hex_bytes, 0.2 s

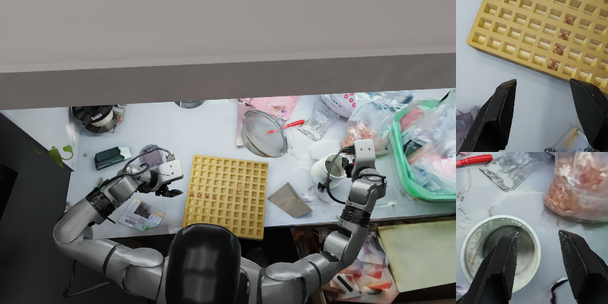R 367 890 346, 1 71 70, 99 -8 7, 36. L -130 922 279, 57 81 13, 24 -1 -97, 49. Camera 1015, 1 92 38, 100 -1 0

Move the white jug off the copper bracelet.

7F27FF8058008008009028027FB7FC80080080062D
